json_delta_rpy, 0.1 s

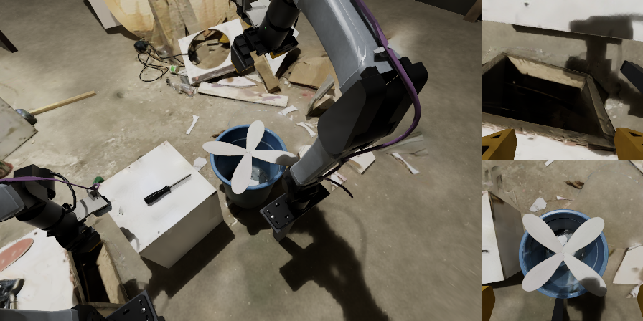R 280 -328 367, 46 0 -89, -2 -100 -1, 93. L 252 253 86, -1 0 -100, -95 -32 1, 62. Camera -124 1 697, 45 -31 -84, -57 -82 -1

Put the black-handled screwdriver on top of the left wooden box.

{"left": {"position": {"x": 5.0, "y": -23.4, "z": 0.0}, "rotation": {"roll": 0.1, "pitch": 0.0, "yaw": -2.6}, "grip": 0.62}}
